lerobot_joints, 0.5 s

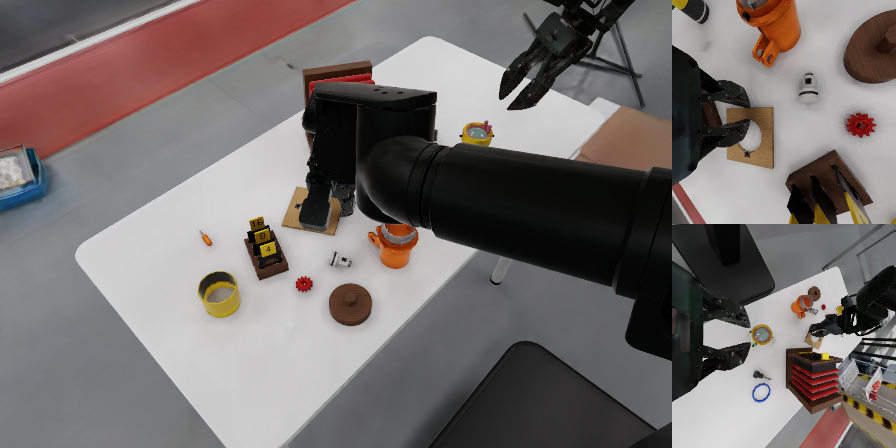R joints -19 -74 15 -133 -51 65 32, 388 -240 225, 26 43 -87, 86 -51 1, 31. L joints 100 169 71 -51 -111 -46 20, 555 68 13, 14 -21 -97, 84 54 0, 24. Camera 73 535 789, 45 -44 -77, -70 -71 0
{"right_j1.pos": -19.3, "right_j2.pos": -74.3, "right_j3.pos": 15.5, "right_j4.pos": -133.5, "right_j5.pos": -50.5, "right_j6.pos": 65.3, "right_j7.pos": 31.5, "right_grip.pos": 33, "left_j1.pos": 99.9, "left_j2.pos": 168.9, "left_j3.pos": 71.2, "left_j4.pos": -50.6, "left_j5.pos": -110.9, "left_j6.pos": -45.7, "left_j7.pos": 20.1, "left_grip.pos": 26}

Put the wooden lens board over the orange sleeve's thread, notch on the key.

{"right_j1.pos": -19.8, "right_j2.pos": -68.4, "right_j3.pos": 12.9, "right_j4.pos": -127.8, "right_j5.pos": -57.8, "right_j6.pos": 68.3, "right_j7.pos": 31.4, "right_grip.pos": 34, "left_j1.pos": 93.4, "left_j2.pos": 161.8, "left_j3.pos": 73.7, "left_j4.pos": -64.1, "left_j5.pos": -106.7, "left_j6.pos": -52.0, "left_j7.pos": 16.0, "left_grip.pos": 0}
